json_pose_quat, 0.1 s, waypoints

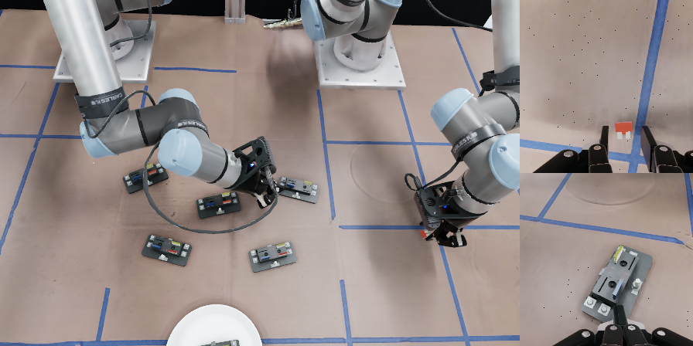R 464 110 20, -15 67 -73, 98 21 0, 0. L 569 445 28, -1 0 -100, -99 -14 1, 32. Camera 871 14 798, -50 6 -86, 2 100 6
{"right": {"position": [0.464, 0.110, 0.020], "rotation": [0.287, -0.583, -0.725, -0.231], "gripper": 0.000}, "left": {"position": [0.569, 0.445, 0.028], "rotation": [0.002, 0.755, -0.656, -0.002], "gripper": 0.032}}

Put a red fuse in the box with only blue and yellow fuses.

{"right": {"position": [0.464, 0.110, 0.021], "rotation": [0.288, -0.583, -0.724, -0.230]}, "left": {"position": [0.569, 0.445, 0.025], "rotation": [0.003, 0.764, -0.646, -0.003]}}
